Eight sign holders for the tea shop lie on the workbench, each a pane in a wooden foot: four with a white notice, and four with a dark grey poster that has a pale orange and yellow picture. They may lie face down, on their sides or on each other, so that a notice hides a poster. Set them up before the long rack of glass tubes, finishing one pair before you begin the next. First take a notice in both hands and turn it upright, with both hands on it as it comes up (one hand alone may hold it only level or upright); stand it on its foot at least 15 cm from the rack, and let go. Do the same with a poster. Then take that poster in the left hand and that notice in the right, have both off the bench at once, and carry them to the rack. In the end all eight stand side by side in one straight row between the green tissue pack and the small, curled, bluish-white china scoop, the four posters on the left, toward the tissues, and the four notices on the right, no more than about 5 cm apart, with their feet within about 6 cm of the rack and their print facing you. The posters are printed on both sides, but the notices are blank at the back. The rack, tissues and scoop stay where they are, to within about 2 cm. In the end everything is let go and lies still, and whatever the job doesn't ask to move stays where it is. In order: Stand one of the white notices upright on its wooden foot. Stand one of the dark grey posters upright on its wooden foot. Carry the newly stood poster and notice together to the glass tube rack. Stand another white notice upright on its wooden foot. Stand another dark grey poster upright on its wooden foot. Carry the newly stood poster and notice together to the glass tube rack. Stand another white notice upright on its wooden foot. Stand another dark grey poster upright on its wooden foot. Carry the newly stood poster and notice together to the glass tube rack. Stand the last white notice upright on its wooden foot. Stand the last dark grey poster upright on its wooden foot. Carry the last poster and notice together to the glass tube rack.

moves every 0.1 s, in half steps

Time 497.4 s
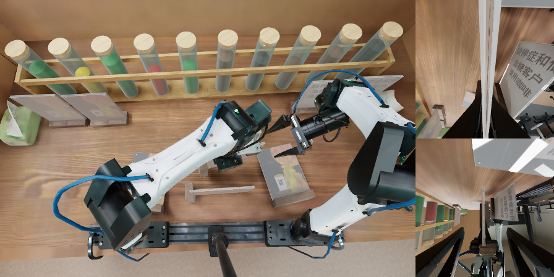C572 R547662295419554476528498404071 L511663286493600498528500404006

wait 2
R499500498
R497502499
R485508496
R475516493
R458524485495502503500
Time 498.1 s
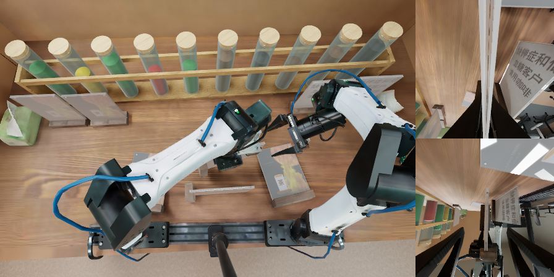C572 R545664296420556477530503405071 L511663286493600498528500404006

R452528480490504507500
R461520478487506506500
R466516479486506505500
R471514483489506505500
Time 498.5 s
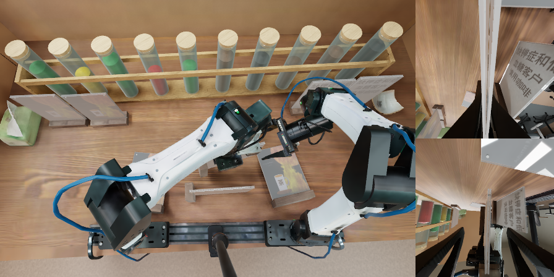C572 R539668295419555477530504405071 L511663286493600498528500404006

R471516483489506505500
R476514483488506503500
R479512483488506503500
R481510484488506503500
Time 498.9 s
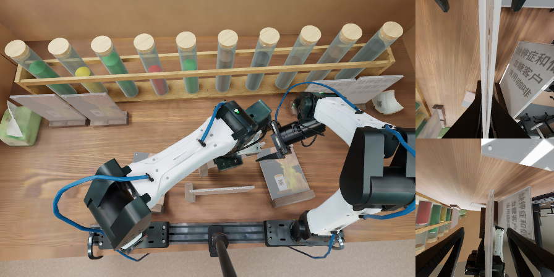C572 R535670294419553477529504405071 L511663286493600498528500404006

R483510485488506503500
R484510484489504502500
R487508485489504502500
R490508485489504502500
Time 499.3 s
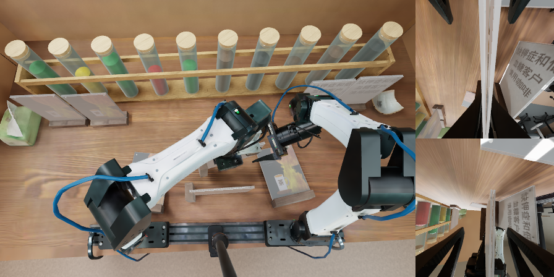C572 R533671294418553478529504404071 L511663286493600498528500404006

R493506486491504501500
R495504486491504501500
R497504488491502501460
R497504488491502501460
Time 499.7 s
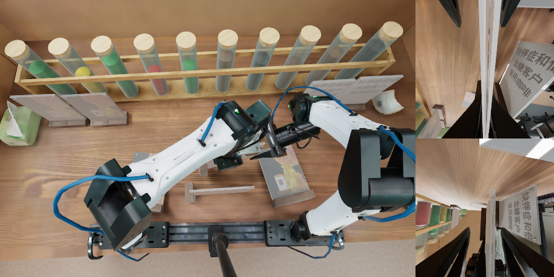C572 R532671293418553478528504404042 L511663286493600498528500404006

R498504487491502501460
R499504488491502501468
R499504491493502500479
R499504496496502501495
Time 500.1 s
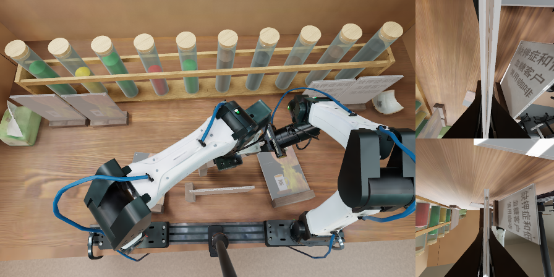C572 R532671293418552477528502404006 L510663286493600499528501404006

R499504496496502501495
R501502497496502501495
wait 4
R504496502501500494495 L504498502502498496495
R507490507504498492495 L505496504504498492495
R514474520511494480495 L510490510511494480495
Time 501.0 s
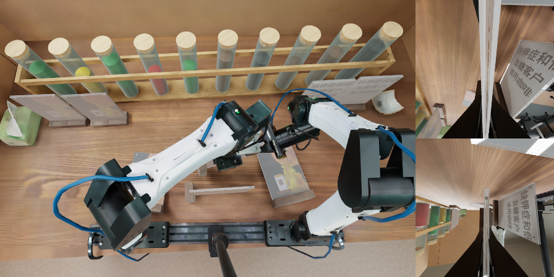C572 R532671292418553477528501404006 L510663286494600499528501404006

R520458530518490470495 L515486514518490470495
R524444542527488462495 L517478522524486464495
R521440541528488459495 L515476521526484463495
R518440541528488459495 L515478521524484461495
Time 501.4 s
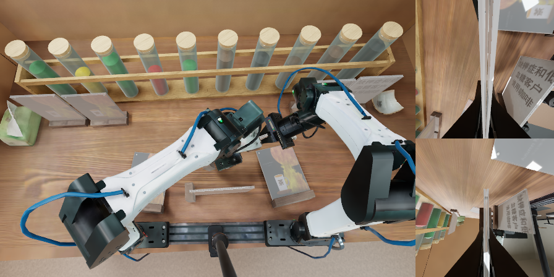C572 R536663298431569480535507406006 L513660289512598513535508406006

R518442541527488457495 L516480520523484460495
R517442539527488457495 L518482519523484460495
R516440538527488457495 L518482519523484460495
R515440536527488457495 L520480518522486461495
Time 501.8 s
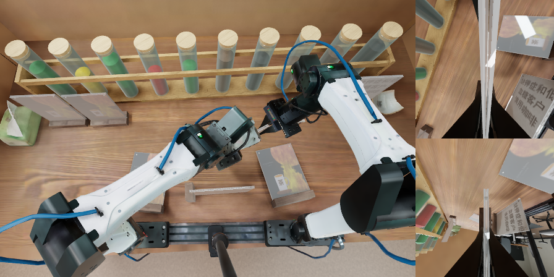C572 R538655304450585485545511411006 L517658293532590528545512411006

R515438536527490457495 L519480521523486463495
R515440536529490458495 L520482522524486461495
R514440534529490458495 L522482521526486463495
R511440534529490458495 L520482522526486463495
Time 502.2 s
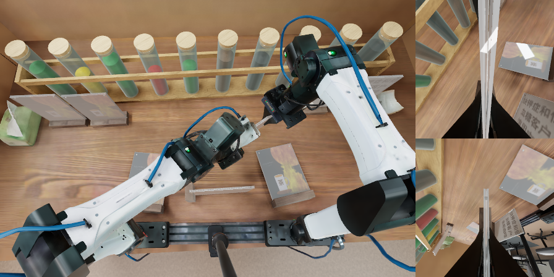C572 R541646308471596495553512416006 L522656297548576543554513417006

R509438535531490460495 L521482524526486463495
R508442533531488460495 L521484524526484463495
R507446532529488461495 L520488522524482464495
R504450531528486459495 L520490522522482465495
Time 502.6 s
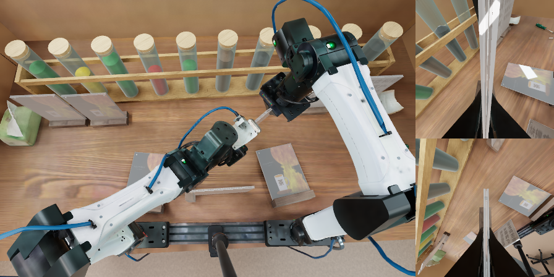C572 R542637312493599509561512422006 L527653302560556557562512422006

R503452532528486459495 L521492524522482465495
R504456534527486457495 L524494527522482465495
R505460533527486457495 L526498528520482465495
R503462532525486459495 L525500526519482468495
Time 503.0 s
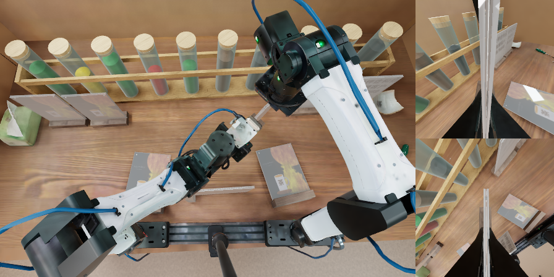C572 R543630315513596523569508428006 L532650307566533568569509428006

R502466528523488463495 L523500523517482469495
R498472526520488469495 L515502519513486477495
R497478521516490474495 L510506515510486483495
R495480521514490478495 L507506514510488486495
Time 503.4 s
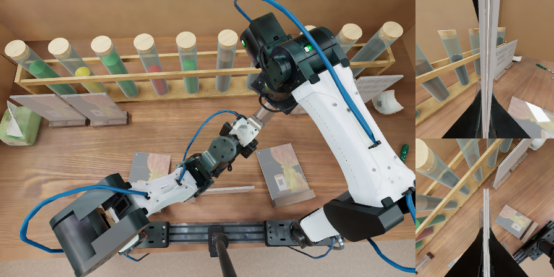C572 R544627317526591532573503432006 L536648310567517573573504432006

R494482519512490479495 L506506515508488487495
R494482519514490481495 L505504514508488487495
R494482519511492485495 L502504513508488490495
R495482518511492485495 L505504514508488490495
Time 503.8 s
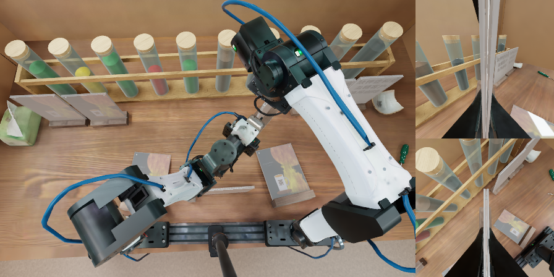C572 R543625318532588536575501434006 L538648311565508575575501434006

R496482519513492484495 L507504514508490490495
R498482518510492486495 L503504512505490494495
R499486516508494490495 L501506509503492498495
R499488516507496493495 L499506506503492501540
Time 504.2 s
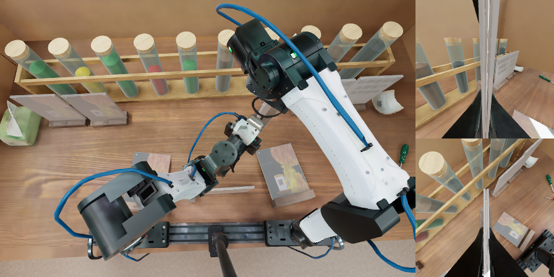C572 R543625318534586539576499435006 L539647312564504576576500436013

R499488516507496493495 L499506506501494502540
R499488516507496493495 L497512507499494503532
R501482516509496492495 L493520507498494504508
R505482514509496492495 L493522505498494504500
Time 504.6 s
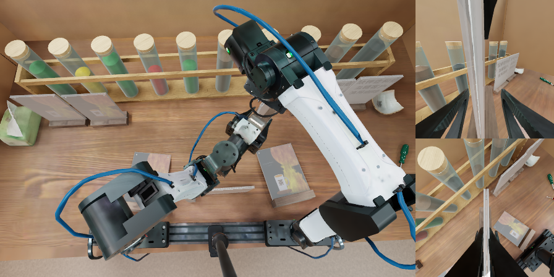C572 R542626319534586538577499436006 L539646313563502577577500437052

R506480513510498493495 L495520503
R507482510508498494495 L497514502
R503486505505498497495 L497508499
R501492502 L499504498
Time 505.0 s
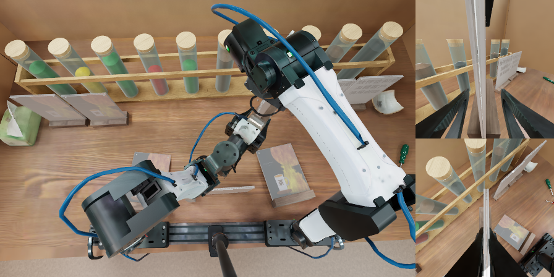C572 R543624320536584542577499436006 L539647313562503578578501438052

R500496500 L499506498
L499504498
L499504498
L499504498
L501504497
L499504498
L499504498
L499504498
L499504498
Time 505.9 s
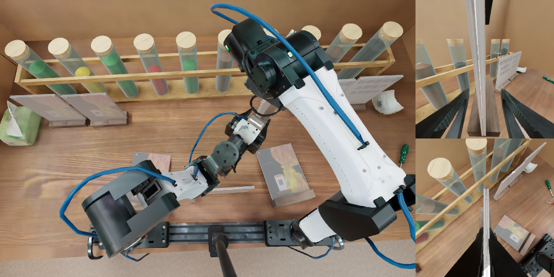C572 R543623320536583542577499437006 L539647313562503578578501438052

hold
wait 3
L491500487
L481500476
L465494456498502497521
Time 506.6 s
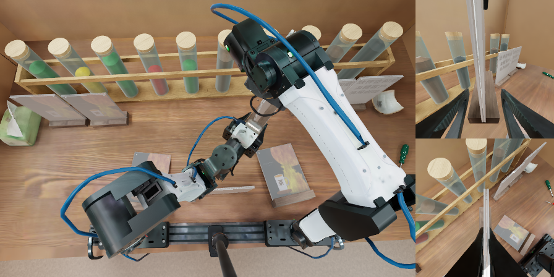C572 R543623320536583542577499437006 L537652310563507578578502437057

L452476443497502492521
L462464456499500488510
R513504494 L479468480490502482500
R525508490498498501495 L489482498479504480500
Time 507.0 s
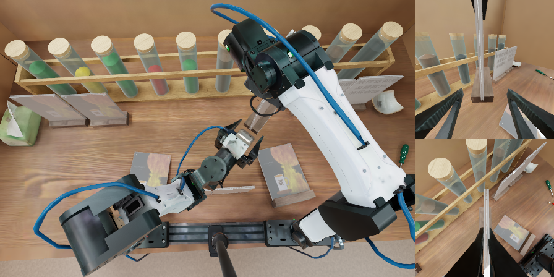C572 R543624321535583542578499437006 L532651303564509576576499436072

R553516478498494501495 L491488501475506481500
R576520465496492498495 L494484502478508479500
R588520462495490496495 L495482503482506481500
R588522462493488497495 L497486502483508482500
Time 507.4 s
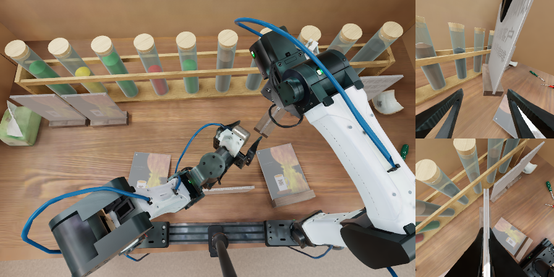C572 R553625317533583545579502439006 L531652303567513573575487435072

R583530462492486496495 L497484502484506484500
R584536460489484495495 L497484502484506484500
R557530470491486497495 L497480502488506486500
R556532472491486497495 L498480504488506486500
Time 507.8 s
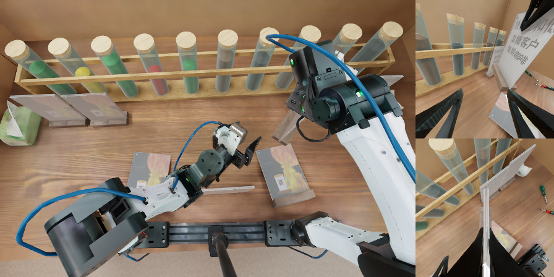C572 R565628313532583545582500442006 L531653303569516571572480434072

R561538473492484498495 L498480504488506486500
R576544465490484500495 L498480504487506485500
R555532470490486500495 L498476504491504487500
R550534473491484501495 L498476504491504487500
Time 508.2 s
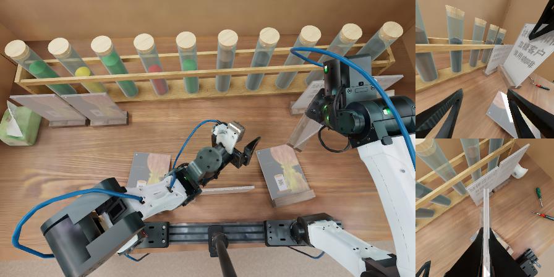C572 R576632309531584545583499445006 L530653303571519568570474434072

R555540477492484503495 L498478504490506485500
R570548471491484501495 L497478507487506485500
R546538476491484501495 L499478506489504488500
R541540479492480503495 L501476504488504486500
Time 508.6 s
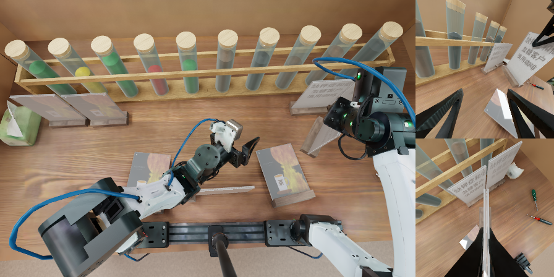C572 R588636306530584544585498447006 L530655303573522565568468434072

R547544480495480503495 L501472504490506485500
R563550476495482503495 L500470507489506484500
R540540480493482505495 L500470507491504484500
R536540482495480506495 L502470506491504484500
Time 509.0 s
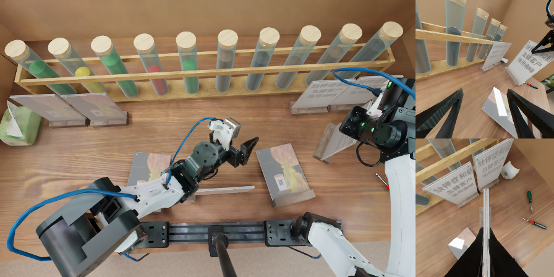C572 R598640303529585544586497450006 L530655303575523562566462435072

R543544485497480507495 L502470506490504485500
R557552480497480507495 L500472507487506485500
R536544485496482505495 L501468509493504486500
R534546489496480508495 L504466509491504484500
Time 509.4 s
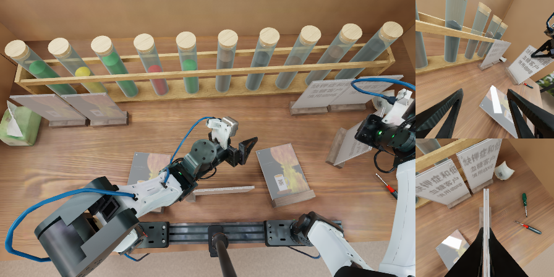C572 R609644300528585544588496452006 L529656303577525559564456436072

R540552492497480509495 L504466509491506484500
R554560487497480509495 L502466511489506484500
R553562485496480508495 L504466509485508481500
R547558487497478509495 L506466508484508480500
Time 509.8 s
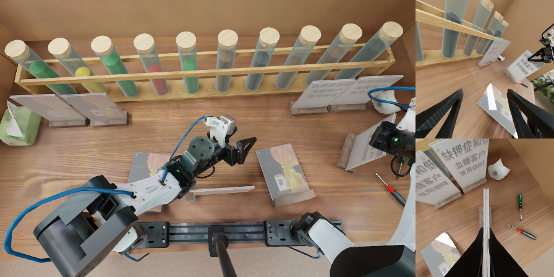C572 R621649297527586543589495455006 L529657303579527555560449439072

R524556493500480510495 L506464508483508478500
R506556498502482511495 L506466508481510479500
R488546503502486511495 L504470509479510480500
R484542501502490513495 L507470510478510479500
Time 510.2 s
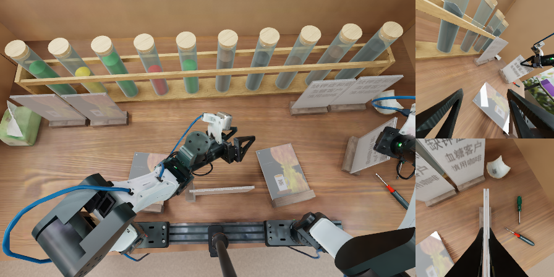C572 R625654296525586544591494460006 L528657303582527550555439443072

R484536501502492511495 L506472508478512479500
R487530502502494511495 L506476508479512480500
R486528500502494511495 L506484508478512481500
R486526500502496511495 L507486507476512483500
